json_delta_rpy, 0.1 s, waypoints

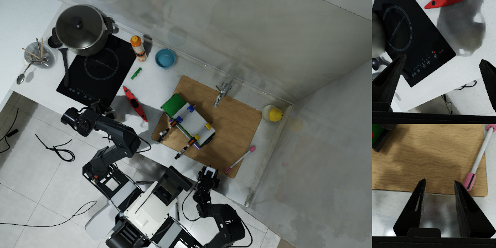R 323 -107 82, 78 13 -62, 28 -95 15, 34. L 184 462 212, 52 24 -82, -44 -75 -49, 92. Camera 237 8 1458, 12 10 -99, 65 -76 1

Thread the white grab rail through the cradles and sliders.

{"right": {"position": {"x": 3.7, "y": -21.9, "z": -14.3}, "rotation": {"roll": 2.1, "pitch": 1.4, "yaw": -8.0}}, "left": {"position": {"x": 0.3, "y": 0.0, "z": 0.2}, "rotation": {"roll": 0.2, "pitch": 0.1, "yaw": 0.1}, "grip": 1.00}}
